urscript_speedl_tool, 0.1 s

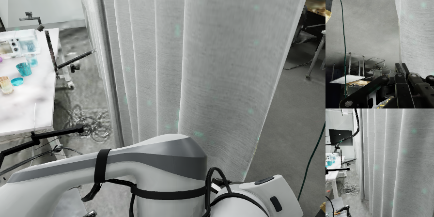R 183 485 310, 32 66 68, -89 -3 45, 3. Camera 1027, 0 62 78, 100 0 0

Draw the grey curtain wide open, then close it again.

speedl(in_tool([0.000, 0.000, 0.000, 0.00, 0.00, 0.00]), a=5)
rq_move(254)
